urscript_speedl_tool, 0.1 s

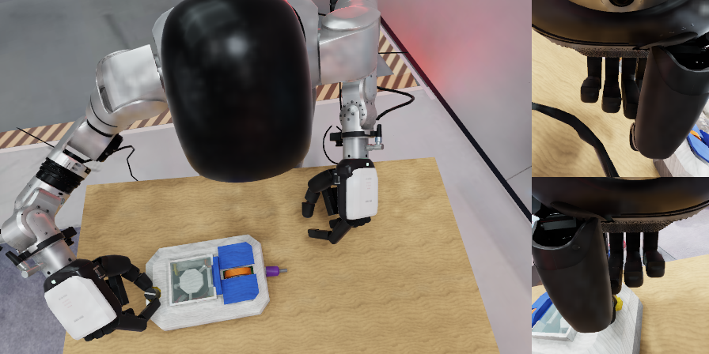R -212 635 37, 53 82 22, 43 -4 -90, 18, tips 4 94 210, -9 160 199, -14 78 131, -32 80 122, -51 87 115. L 92 644 178, -84 50 -21, -23 1 97, 23, tips -58 -99 196, -70 -166 185, -50 -79 119, -66 -79 108, -83 -84 96. Camera 895, 0 92 40, 100 0 0

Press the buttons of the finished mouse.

speedl(in_tool([-0.005, 0.029, -0.002, 0.00, 0.00, 0.00]), a=5) # right
rq_move(255) # right
set_thumb([0.000, 0.000, 0.000]) # right
set_index([0.000, 0.000, 0.000]) # right
set_middle([0.000, 0.000, 0.000]) # right
set_ring([0.000, 0.000, 0.000]) # right
set_little([0.000, 0.000, 0.000]) # right
speedl(in_tool([0.000, 0.000, 0.000, 0.00, 0.00, 0.00]), a=5) # left
rq_move(182) # left
set_thumb([0.000, 0.000, 0.000]) # left
set_index([0.000, 0.000, 0.000]) # left
set_middle([0.000, 0.000, 0.000]) # left
set_ring([0.000, 0.000, 0.000]) # left
set_little([0.000, 0.000, 0.000]) # left
